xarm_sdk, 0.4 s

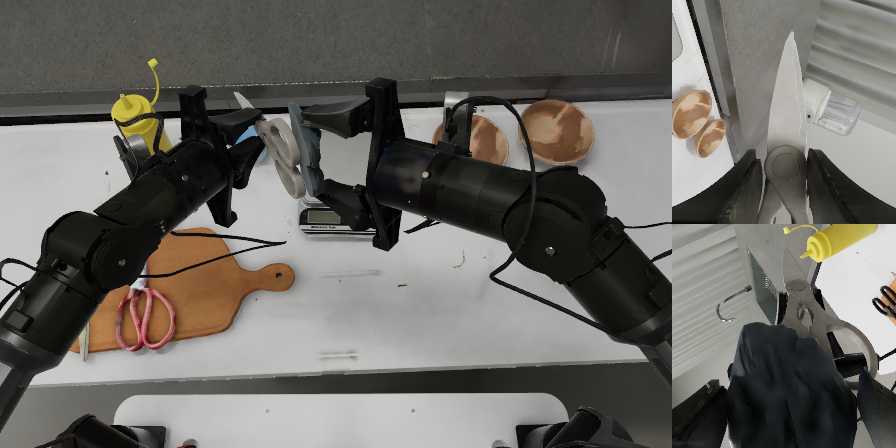R 261 16 414, 47 81 -36, -52 -7 -85, 74. L 331 93 350, 78 -51 -36, 45 5 89, 25. Camera -3 -4 863, 39 1 -92, -1 -100 -1
right.set_servo_cartesian([261.3, 16.5, 413.5, -112.9, 22.9, -39.3])
right.set_gripper_position(631)
left.set_servo_cartesian([330.9, 93.3, 349.8, 112.1, 15.8, 63.1])
left.set_gripper_position(213)

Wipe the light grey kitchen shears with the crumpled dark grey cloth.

right.set_servo_cartesian([293.9, 34.8, 433.3, -107.8, 15.9, -39.0])
right.set_gripper_position(281)
left.set_servo_cartesian([331.5, 94.3, 349.9, 112.1, 16.4, 63.5])
left.set_gripper_position(0)
